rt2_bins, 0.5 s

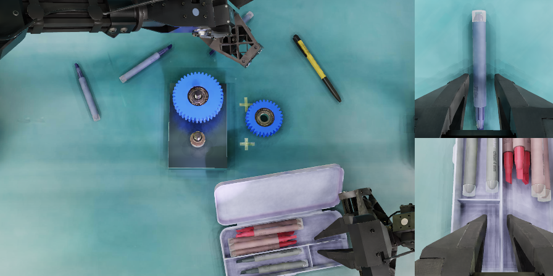R -173 -204 16, -13 67 -73, 98 19 -1, 16. L 200 -52 16, 29 -28 -92, -70 -71 -1, 21. Camera -160 5 804, 21 -2 -98, 0 -100 2

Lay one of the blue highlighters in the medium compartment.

0 128 128 128 128 128 128 191 128 127 128 128 128 128 169
